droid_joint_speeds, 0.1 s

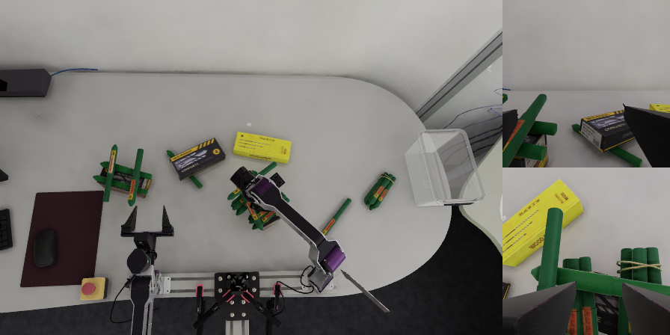R joints 44 102 94 -76 24 96, 301 -106 203, 35 -24 -91, -77 -63 -13, 39. L joints -1 1 1 -2 0 -1, 239 289 194, 100 -1 -3, -1 -100 1, 88. Camera -7 14 1301, 33 -6 -94, -2 -100 5

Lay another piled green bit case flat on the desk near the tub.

[0.16, 0.46, 0.78, -0.36, -0.01, 0.24, 0.55, 0.00, 0.00, 0.00, 0.00, 0.00, 0.00, 0.01]
